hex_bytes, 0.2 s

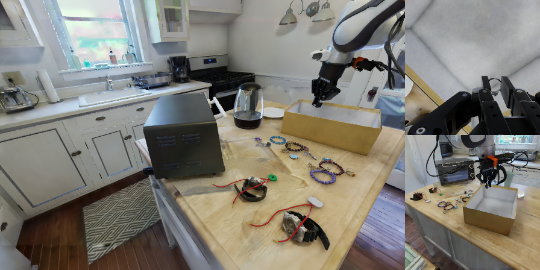R 482 231 679, -3 99 16, 6 16 -98, 20. Camera 382, -3 47 88, 100 6 0

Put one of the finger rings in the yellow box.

83B7D98B97FC7FC883FFA
